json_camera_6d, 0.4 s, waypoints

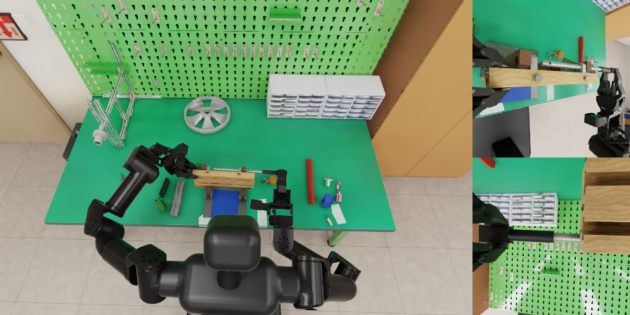R 203 74 1308, 7 -85 53, -3 -53 -85, 26. L -185 74 1311, 72 41 56, -7 84 -53, 28. Camera 1428, 0 -54 -84
{"right": {"position": [0.203, 0.074, 1.308], "rotation": [-0.997, -0.043, 0.067, -0.034, -0.530, -0.847], "gripper": 0.026}, "left": {"position": [-0.185, 0.074, 1.311], "rotation": [0.695, -0.341, -0.633, -0.071, 0.844, -0.532], "gripper": 0.028}}

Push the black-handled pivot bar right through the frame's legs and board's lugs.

{"right": {"position": [0.190, 0.074, 1.308], "rotation": [-0.998, -0.030, 0.053, -0.030, -0.531, -0.847], "gripper": 0.012}, "left": {"position": [-0.185, 0.073, 1.311], "rotation": [0.695, -0.341, -0.634, -0.071, 0.844, -0.532], "gripper": 0.015}}
